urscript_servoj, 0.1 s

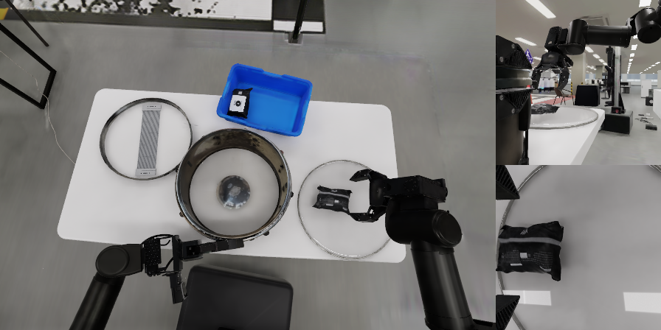R joints -34 -44 28 -85 -159 -17 -88, 484 -289 85, -1 34 -94, -100 -4 0, 104. L joints 17 23 2 -105 -86 -66 18, 282 27 136, 33 -94 0, 0 0 -100, 24. Camera 304 7 861, 28 5 -96, 19 -98 0
servoj([-0.5900, -0.7593, 0.4804, -1.4851, -2.7746, -0.2932, -1.5406]) # right
rq_move(0) # right
servoj([0.2921, 0.3947, 0.0418, -1.8295, -1.4929, -1.1467, 0.3193]) # left
rq_move(196) # left

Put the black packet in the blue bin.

servoj([0.2915, 0.3955, 0.0613, -1.8407, -1.3219, -1.1882, 0.1646]) # left
rq_move(255) # left
